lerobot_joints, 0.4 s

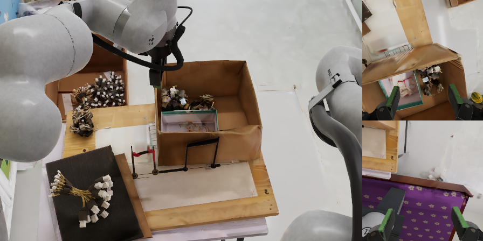R joints -20 -27 -5 -145 -1 118 -40, 360 -441 292, 1 2 -100, 30 -95 -2, 85. L joints -3 26 -25 -97 17 124 -113, 627 0 214, 10 2 -99, 98 -16 9, 75. Camera -183 -49 1120, 58 -1 -81, -1 -100 0
{"right_j1.pos": -20.0, "right_j2.pos": -27.1, "right_j3.pos": -4.9, "right_j4.pos": -144.8, "right_j5.pos": -0.7, "right_j6.pos": 117.6, "right_j7.pos": -39.8, "right_grip.pos": 100, "left_j1.pos": -3.4, "left_j2.pos": 26.1, "left_j3.pos": -24.6, "left_j4.pos": -97.1, "left_j5.pos": 17.2, "left_j6.pos": 124.4, "left_j7.pos": -113.5, "left_grip.pos": 88}

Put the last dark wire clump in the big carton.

{"right_j1.pos": -20.0, "right_j2.pos": -27.1, "right_j3.pos": -4.9, "right_j4.pos": -144.8, "right_j5.pos": -0.7, "right_j6.pos": 117.6, "right_j7.pos": -39.8, "right_grip.pos": 100, "left_j1.pos": 7.4, "left_j2.pos": 20.0, "left_j3.pos": -27.8, "left_j4.pos": -107.1, "left_j5.pos": 12.2, "left_j6.pos": 128.0, "left_j7.pos": -83.1, "left_grip.pos": 88}
